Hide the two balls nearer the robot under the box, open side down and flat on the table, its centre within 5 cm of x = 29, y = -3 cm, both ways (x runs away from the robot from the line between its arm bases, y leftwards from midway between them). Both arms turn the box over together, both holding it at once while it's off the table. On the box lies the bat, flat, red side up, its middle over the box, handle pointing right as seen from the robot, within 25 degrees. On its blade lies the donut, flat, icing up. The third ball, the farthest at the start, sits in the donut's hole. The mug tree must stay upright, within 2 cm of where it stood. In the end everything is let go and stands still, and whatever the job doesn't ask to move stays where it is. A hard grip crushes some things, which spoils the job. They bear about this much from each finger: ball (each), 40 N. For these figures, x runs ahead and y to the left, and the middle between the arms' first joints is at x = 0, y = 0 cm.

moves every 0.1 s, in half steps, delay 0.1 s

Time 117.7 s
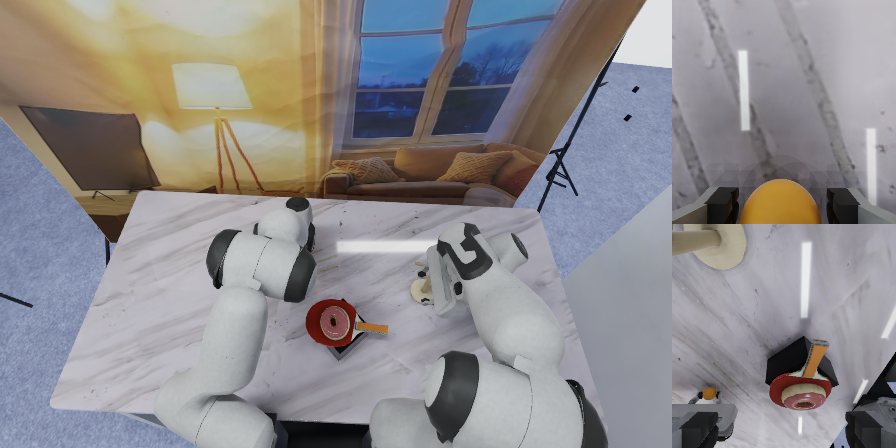C556 R568744362439579500500500400071e565637269 L480803422499600500500500600051e472671339

L500496500500502498495
L500494496500502500495
L500494494500500500495
L500494494500500500495
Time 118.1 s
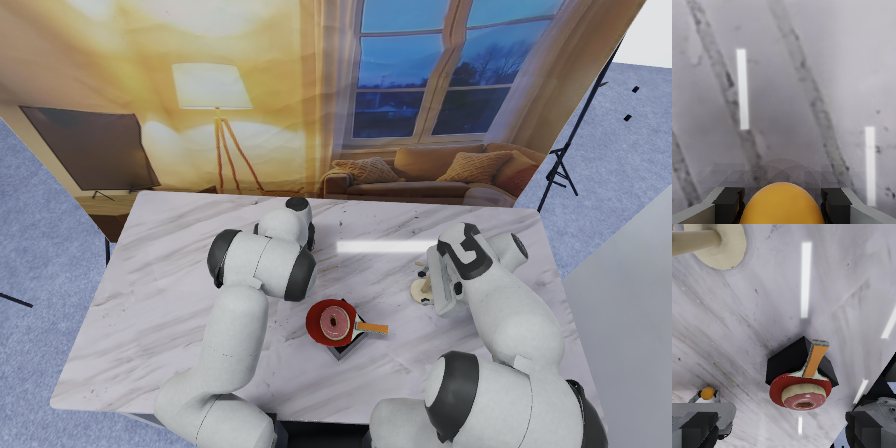C556 R568744363439579500500500400071e565637269 L480804423500600500500500600040e472672340

L500494494500500500495
L500494494500500500495
L500494494500500500495
L502460490500500500509
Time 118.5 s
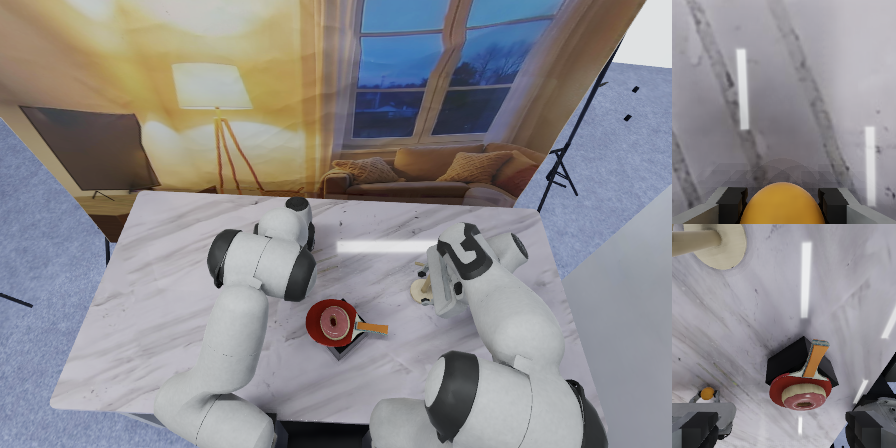C556 R568744363439579500500500400071e565637269 L480804423500600500500500600038e472672340

L501428488
L516400457
L527386423
L532402399
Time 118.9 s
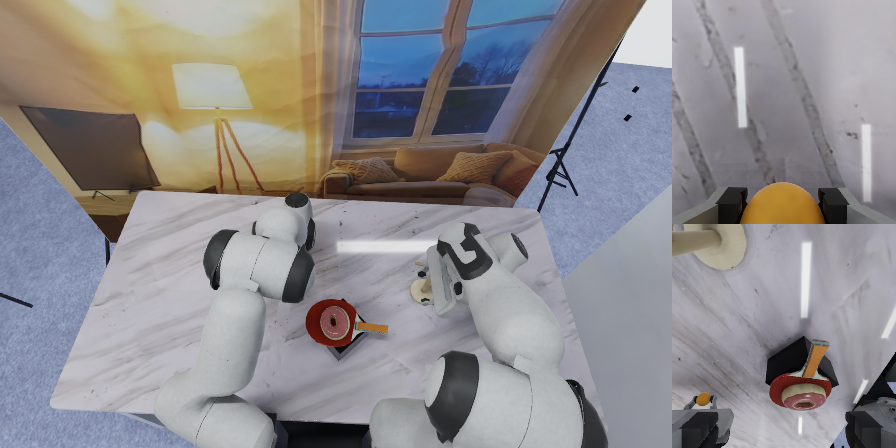C556 R568744363439579500500500400071e565637269 L481797423501600502501498600039e471668336

L533422384496498504500
L531444383496498506500
L514466413496496506500
L512470419498496506500
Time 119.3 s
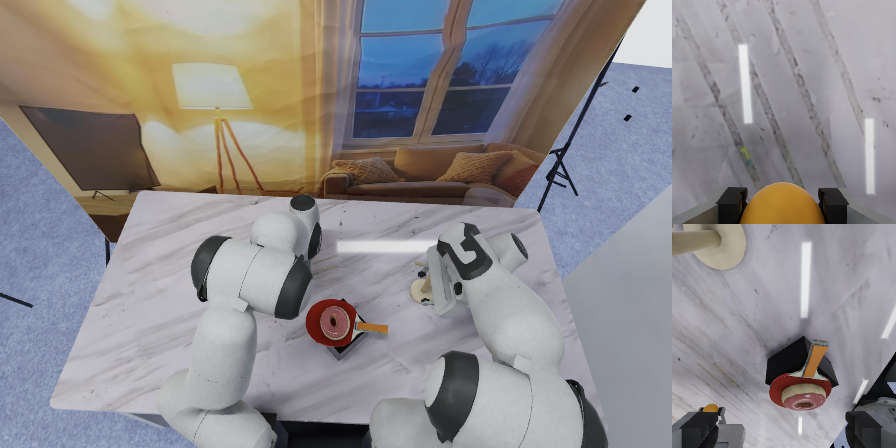C556 R568744362439579500500499400071e565637269 L489785408503600500502500600039e471656324

L513470423500496506500
L518466417500496508500
L513470433502496508500
L517466429502498506500
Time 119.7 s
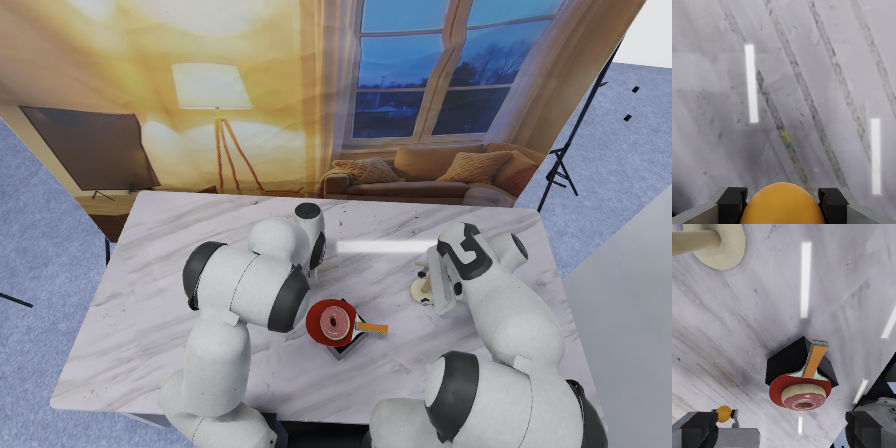C556 R568744362439579500500499400071e565637269 L492782399502600499502501600039e470652318

L519464425502498506500
L522462415502496506500
L515468433504496506500
L517466429504496504500
